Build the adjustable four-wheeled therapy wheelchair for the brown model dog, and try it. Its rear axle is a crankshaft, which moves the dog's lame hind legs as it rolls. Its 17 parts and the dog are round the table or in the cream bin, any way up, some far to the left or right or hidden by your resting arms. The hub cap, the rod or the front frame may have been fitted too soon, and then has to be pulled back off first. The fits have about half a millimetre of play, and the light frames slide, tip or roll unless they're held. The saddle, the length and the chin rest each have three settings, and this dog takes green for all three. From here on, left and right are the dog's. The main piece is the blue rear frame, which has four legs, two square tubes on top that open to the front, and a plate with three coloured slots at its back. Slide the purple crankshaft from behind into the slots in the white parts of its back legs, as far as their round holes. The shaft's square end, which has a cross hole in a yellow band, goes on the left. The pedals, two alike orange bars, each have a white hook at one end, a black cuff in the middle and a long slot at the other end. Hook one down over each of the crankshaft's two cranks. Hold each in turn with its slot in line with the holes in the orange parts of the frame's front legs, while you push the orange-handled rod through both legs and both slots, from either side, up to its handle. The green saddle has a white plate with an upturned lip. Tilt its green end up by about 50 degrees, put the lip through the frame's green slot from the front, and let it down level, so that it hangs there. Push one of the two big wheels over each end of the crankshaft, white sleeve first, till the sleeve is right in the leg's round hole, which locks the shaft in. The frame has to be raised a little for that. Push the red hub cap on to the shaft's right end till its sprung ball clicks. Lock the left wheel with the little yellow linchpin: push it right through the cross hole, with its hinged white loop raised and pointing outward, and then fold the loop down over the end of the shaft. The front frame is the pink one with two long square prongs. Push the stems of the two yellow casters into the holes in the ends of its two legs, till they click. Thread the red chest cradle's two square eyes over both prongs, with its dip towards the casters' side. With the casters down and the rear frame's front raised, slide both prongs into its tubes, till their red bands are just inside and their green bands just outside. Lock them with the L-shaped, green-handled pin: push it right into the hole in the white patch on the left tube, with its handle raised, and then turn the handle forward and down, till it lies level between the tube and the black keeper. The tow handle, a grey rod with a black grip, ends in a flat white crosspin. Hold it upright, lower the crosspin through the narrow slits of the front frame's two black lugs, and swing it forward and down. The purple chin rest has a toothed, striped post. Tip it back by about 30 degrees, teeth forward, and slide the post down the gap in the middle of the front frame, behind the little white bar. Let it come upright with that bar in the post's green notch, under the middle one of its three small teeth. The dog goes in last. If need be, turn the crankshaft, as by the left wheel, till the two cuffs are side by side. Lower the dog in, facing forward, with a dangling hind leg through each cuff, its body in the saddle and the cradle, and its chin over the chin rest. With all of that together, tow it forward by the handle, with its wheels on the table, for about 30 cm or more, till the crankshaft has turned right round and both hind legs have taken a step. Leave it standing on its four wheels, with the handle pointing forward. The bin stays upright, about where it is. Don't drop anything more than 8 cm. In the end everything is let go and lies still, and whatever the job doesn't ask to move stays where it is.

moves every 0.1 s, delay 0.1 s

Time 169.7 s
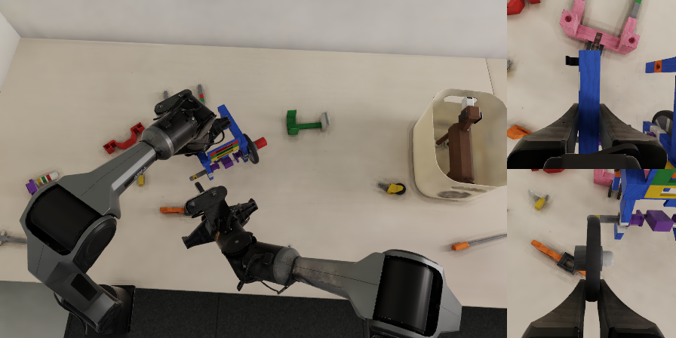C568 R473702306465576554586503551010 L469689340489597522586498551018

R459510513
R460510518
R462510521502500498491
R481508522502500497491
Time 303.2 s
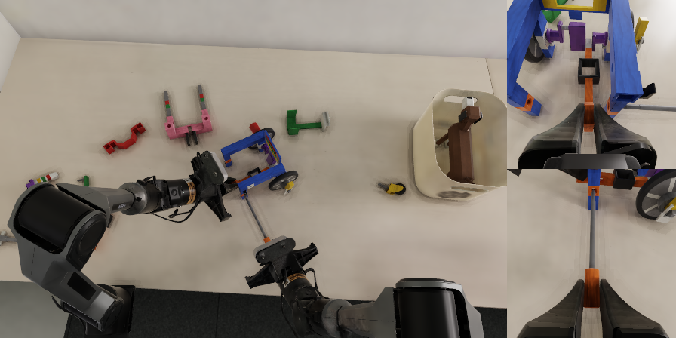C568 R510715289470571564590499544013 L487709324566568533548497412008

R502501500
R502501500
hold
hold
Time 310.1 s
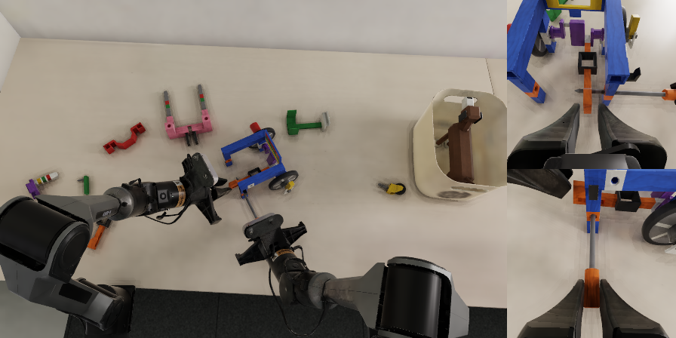C568 R504716301471572563590499543013 L481704321566568533547497412017

L475482499502496502500
L466487513505491506526
L459492526507486509526
L449497535507481513514
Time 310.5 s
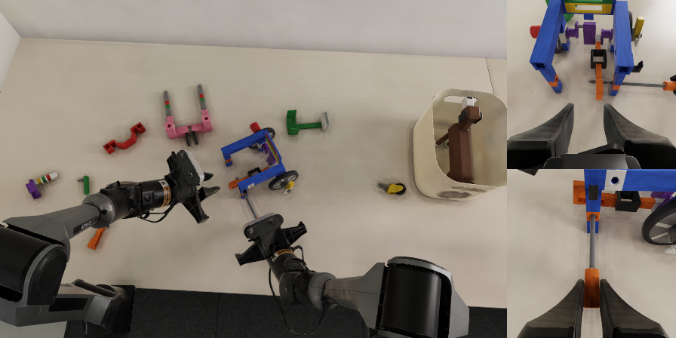C568 R504716301471572563590499543013 L472700324560569540553504415042

L442499539508478515500
L436498539507476517500
L432496536506475517500
L428496527502475518500
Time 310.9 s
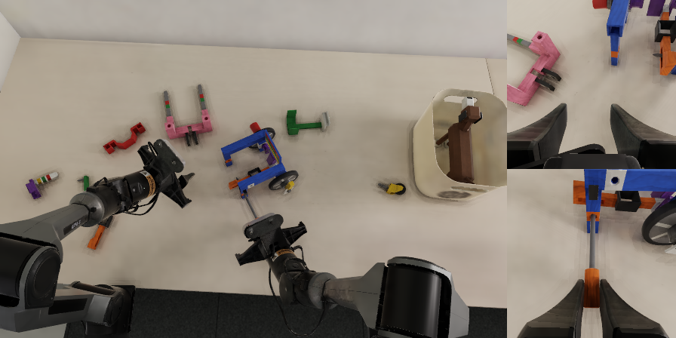C568 R504716301471572563590499543013 L453701334534576556569520431042

L426498519499475518500
L425499508495475517500
L427501499493475517500
L449498497493483511500
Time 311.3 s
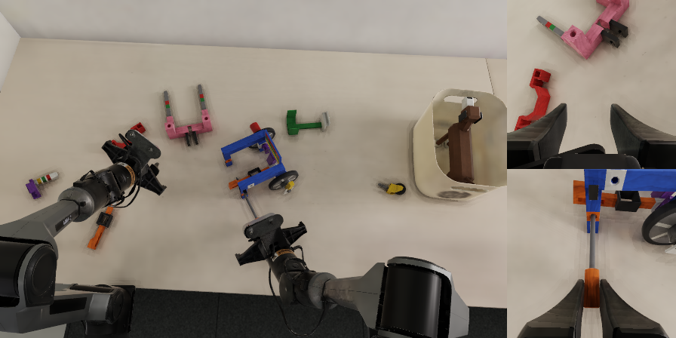C568 R504716301471572563590499543013 L430703337502582557580533450042

L452499487488484509500
L449502477484482507500
L448505461477479505500
L452506449473478503500
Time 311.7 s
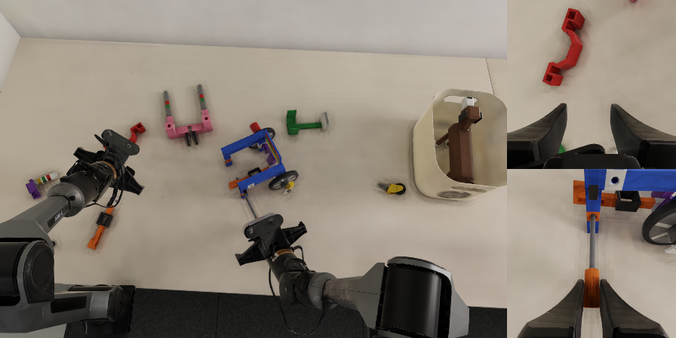C568 R504716301471572563590499543013 L413704330483590540585534460042

L471504440469481495500
L486501435467482489500
L504498443472487483500
L515496453477491481500
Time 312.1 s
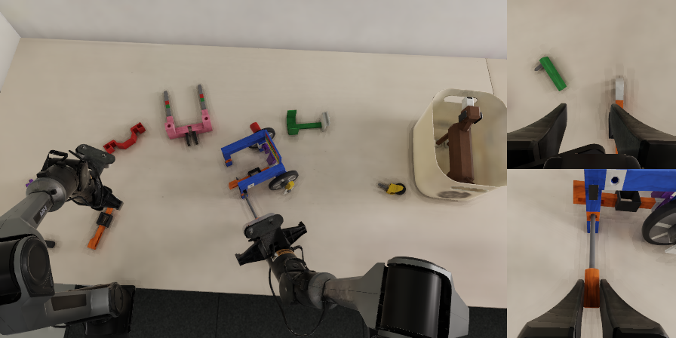C568 R504716301471572563590499543013 L406705310485599501594514469042

L514501473487495486500
L509506488494497492500
L503506497499499497500
L501504499
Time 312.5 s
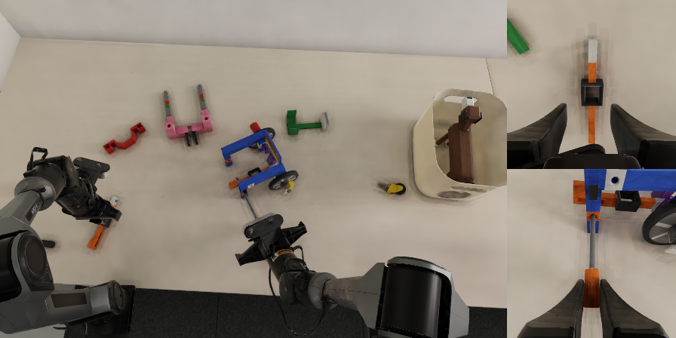C568 R504716301471572563590499543013 L409706304497599490596500472042

L501502499
L502502499
L502502499
L502501499
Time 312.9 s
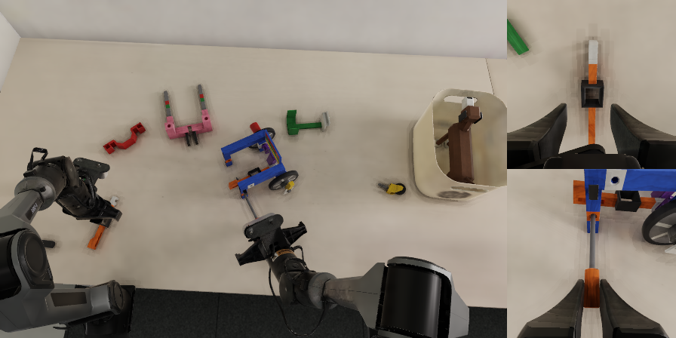C568 R504716301471572563590499543013 L409706304497599490596500472042

hold
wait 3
L500503501
L501506501
L501505501
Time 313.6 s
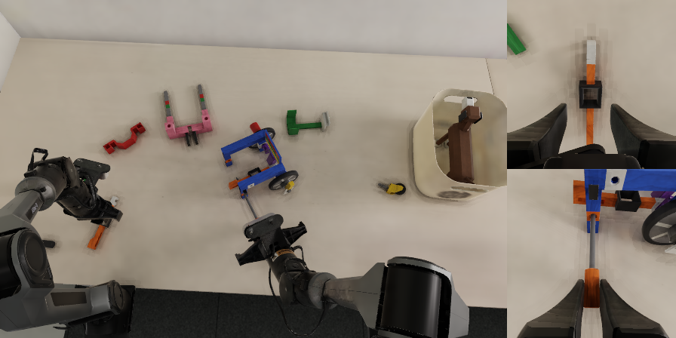C568 R504716301471572563590499543013 L409707304497599490596500473042

L501506502
L501507502499499501500
L502508502
L502508502
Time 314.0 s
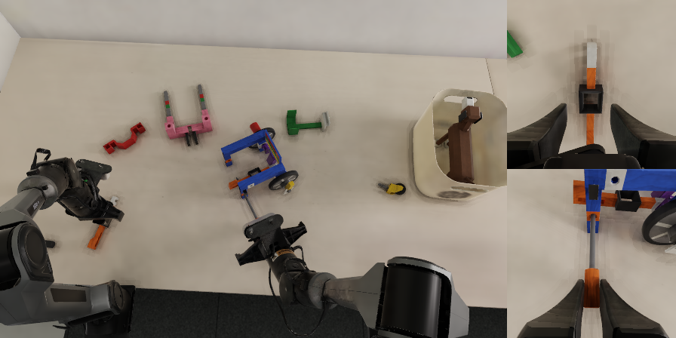C568 R504716301471572563590499543013 L409709304498599489596499473042

L501508502
L500507501
L500508500
L500508500
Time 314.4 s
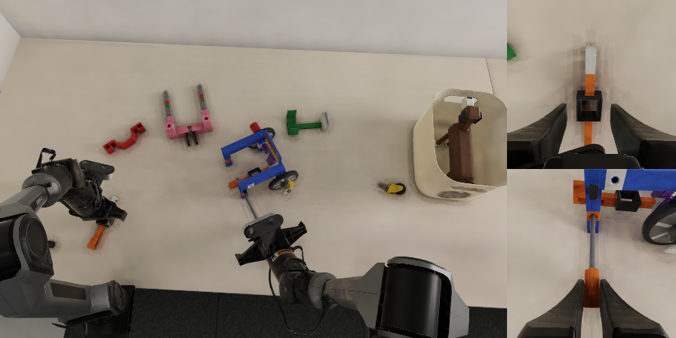C568 R504716301471572563590499543013 L410712304498599489597499474042

L500508500
L499508500
L499508500
L499507500
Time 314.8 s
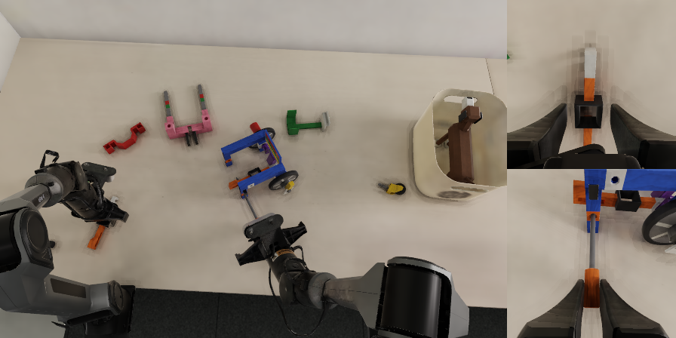C568 R504716301471572563590499543013 L410715304498599489597499474042

L499505500
L499504500
L499503499
L499502499
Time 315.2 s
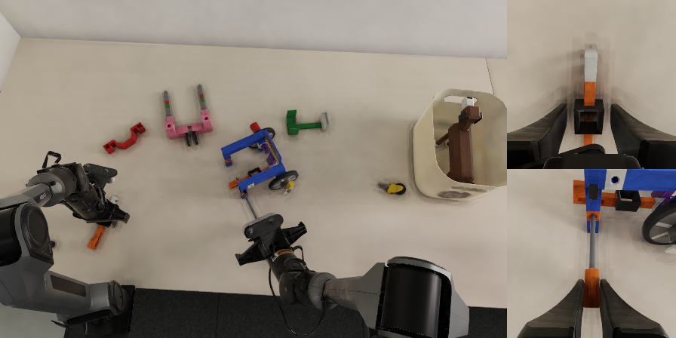C568 R504716301471572563590499543013 L410716304498599489597499474042

hold
hold
L499500500500501501460
L499500500500501501460
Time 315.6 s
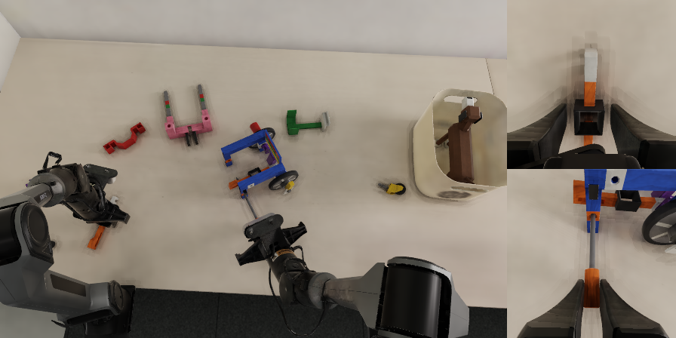C568 R504716301471572563590499543013 L410716304497599489597500474028

L500500500500500501472
L500500500500500500475
L500500500500500500475
L500500500500500500475
